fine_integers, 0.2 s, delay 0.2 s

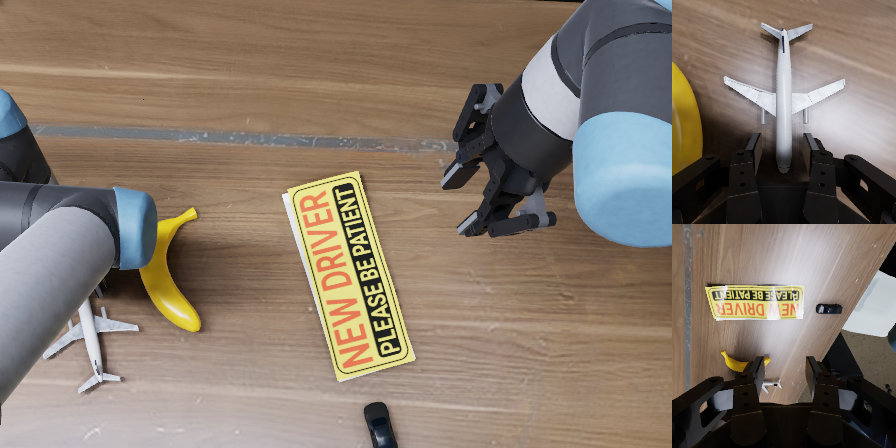R 341 -109 354, -10 33 -94, -96 -28 0, 38. L 357 331 30, -32 -12 -94, -33 94 0, 38. Camera 37 2 1025, 38 1 -92, 1 -100 0
34105,-10938,35444,-23182,17409,4157,3816,35680,33067,3011,4686,-27559,868,3797

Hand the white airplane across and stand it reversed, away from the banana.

34119,-10946,35452,-23178,17413,4151,3842,35552,33071,2811,4689,-27551,865,0
